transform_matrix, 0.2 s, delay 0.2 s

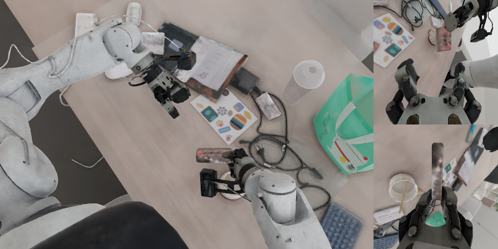R 403 72 169, 9 59 -80, 44 69 57, 22. L 378 269 199, 12 -88 -46, -61 -43 67, 94. Camera 200 10 1035, 18 24 -95, 79 -61 0
right matrix: -0.892 0.442 0.094 0.403 0.407 0.694 0.594 0.072 0.197 0.568 -0.799 0.169; gripper: 0.022
left matrix: 0.787 -0.606 0.121 0.378 -0.199 -0.434 -0.879 0.269 0.585 0.667 -0.462 0.199; gripper: 0.094

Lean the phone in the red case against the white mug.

right matrix: -0.771 0.636 0.021 0.377 0.538 0.634 0.555 0.048 0.339 0.440 -0.832 0.166; gripper: 0.000
left matrix: 0.788 -0.602 0.126 0.379 -0.200 -0.444 -0.873 0.293 0.582 0.663 -0.470 0.206; gripper: 0.095
